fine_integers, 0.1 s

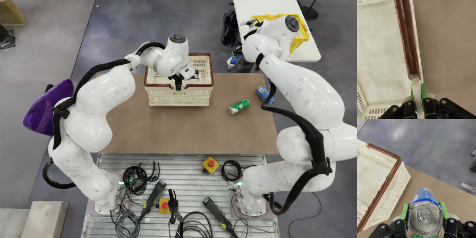R 626 -316 328, 45 29 -85, 49 -87 -4, 54. L 477 6 209, -1 0 -100, -100 0 1, 10. Camera -150 -16 1088, 45 2 -90, 1 -100 -2
62558,-31644,32764,-27725,-7173,-7799,5358,47732,594,20911,22146,-22218,-129,1021

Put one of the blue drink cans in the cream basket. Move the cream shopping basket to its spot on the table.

62514,-31609,32817,-27717,-7182,-7785,1326,47755,604,20108,22154,-22229,-82,0
